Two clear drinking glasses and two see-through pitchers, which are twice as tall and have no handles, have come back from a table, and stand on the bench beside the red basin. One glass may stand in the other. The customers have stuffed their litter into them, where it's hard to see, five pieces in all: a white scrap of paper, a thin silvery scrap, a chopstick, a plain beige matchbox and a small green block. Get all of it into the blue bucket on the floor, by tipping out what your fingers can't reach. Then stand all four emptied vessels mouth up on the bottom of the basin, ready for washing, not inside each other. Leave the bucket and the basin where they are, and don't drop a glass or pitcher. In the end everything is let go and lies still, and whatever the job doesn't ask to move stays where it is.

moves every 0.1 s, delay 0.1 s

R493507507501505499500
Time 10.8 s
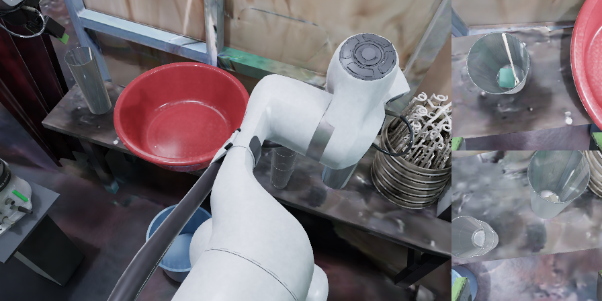C554 R562649378522588542590498456086e485608248 L383652456520589542591499458086e307607329

R485514515503510497500
R476524523504515495500
R475527524505518495500
R472532525506520494500
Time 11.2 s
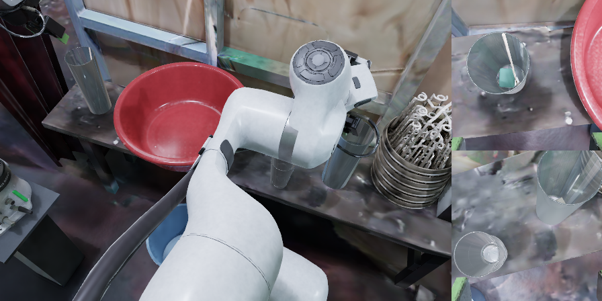C554 R555656385533585542581497442086e481608250 L383652456520589542591499458086e307607329

R471536525506521494500
R471539520506521493500
R473536516506521493500
R477535511505520494500
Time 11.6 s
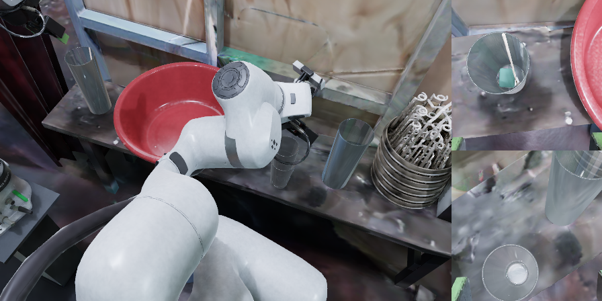C554 R543671394552578536559498420086e470608259 L383652456520589542591499458086e307607329

R481535509504518495500
R490532508503513497500
R497530507502508498500
R501517504502503499500
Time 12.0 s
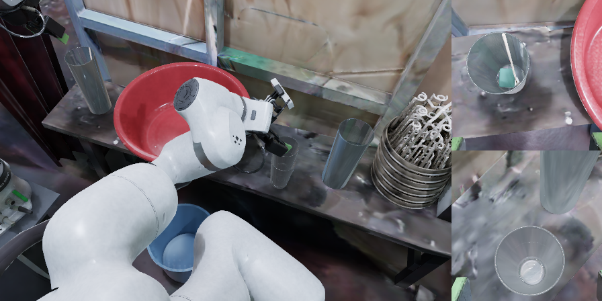C554 R537685397564572527539499408086e461608269 L383652456520589542591499458086e307607329

R500505502
hold
hold
hold
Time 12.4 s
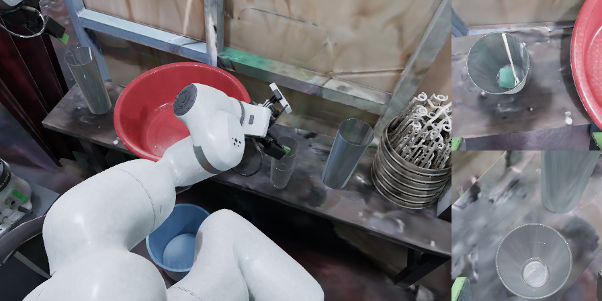C554 R537687397565571527538500408086e459608273 L383652456520589542591499458086e307607329

hold
R503508501
R507516503
R509523505
R510523506
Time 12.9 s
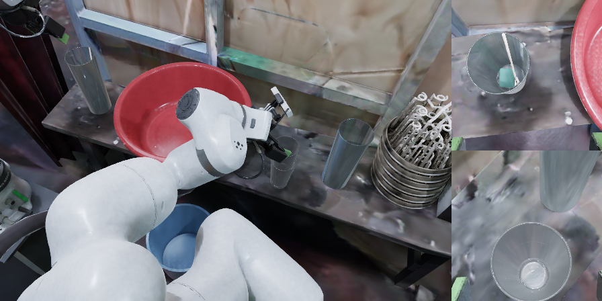C554 R539692397565571526538500407086e458607276 L383652456520589542591499458086e307607329

R507520505
R506518505
R505515504
R504514504
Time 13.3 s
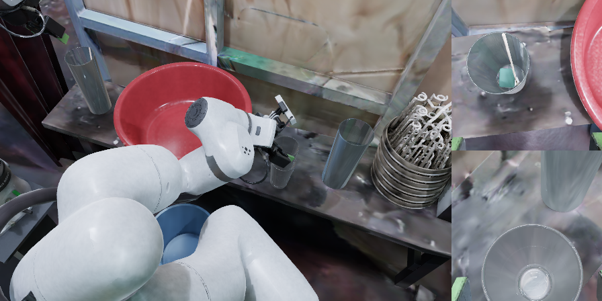C554 R542699399565571526538500407086e457604286 L383652456520589542591499458086e307607329

R503512503
R502512502
R501506502500500501460
R500502501500500501460
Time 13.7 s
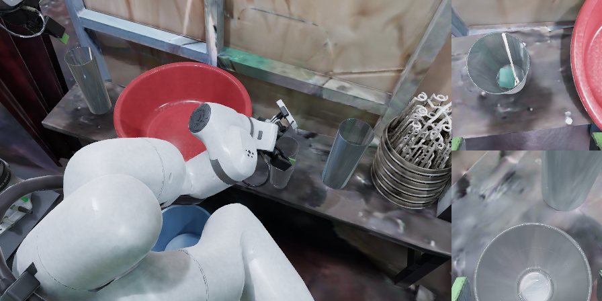C554 R543704400565571526538500407084e456603292 L383652456520589542591499458086e307607329

R499499501500500500460
R499499501499499500460
R499499501499500500460
R500498501500500500460
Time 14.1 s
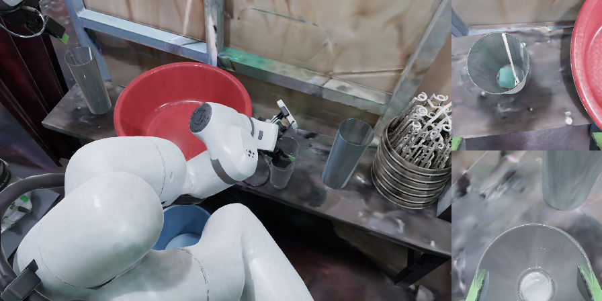C554 R543704400565571526538500407062e457603292 L383652456520589542591499458086e307607329

R499498501500500500460
R500498501
R500498501
R500497501
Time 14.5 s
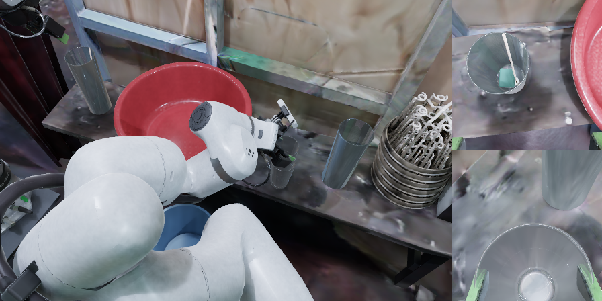C554 R543703400565572526538500407062e457603292 L383652456520589542591499458086e307607329

R500495501
R499492501
R499488501
R500486501
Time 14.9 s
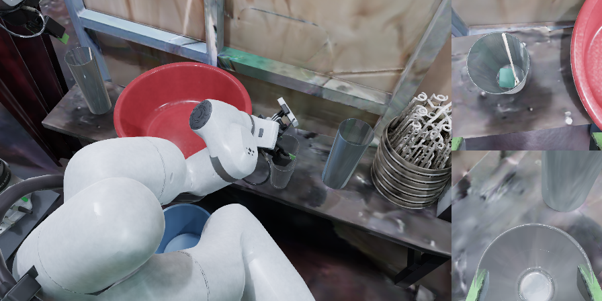C554 R543701400565572526538500407062e457603290 L383652456520589542591499458086e307607329

R500484501
R500484500
R499490500
R499496500
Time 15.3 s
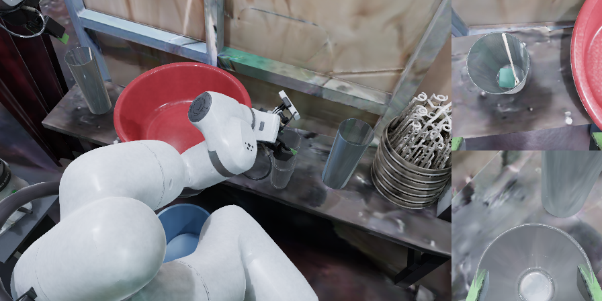C554 R543696400565572526538500407062e458604286 L383652456520589542591499458086e307607329

R501500501
hold
hold
hold
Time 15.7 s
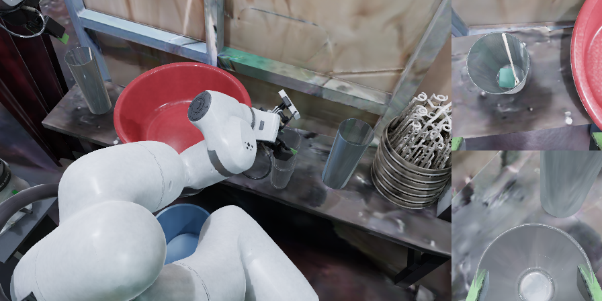C554 R543695400565572526538500407062e458604285 L383652456520589542591499458086e307607329

hold
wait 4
R500492500
R500483500
R494473504500499500490
